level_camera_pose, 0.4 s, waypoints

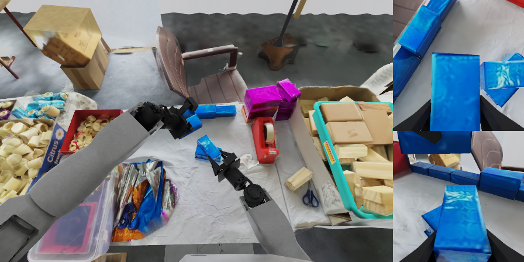R 67 719 299, -58 17 80, 81 0 59, 45. L -40 639 387, 49 81 33, 54 2 -84, 47. Base. Head 0 60. Camera 802, -1 87 49, 100 1 0
R517680325442517580581500559045 L490660347549581533554502416047 B500500500 E500500

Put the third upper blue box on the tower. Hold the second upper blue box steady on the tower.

R517680325442517580581500559035 L493661335547582532558499418035
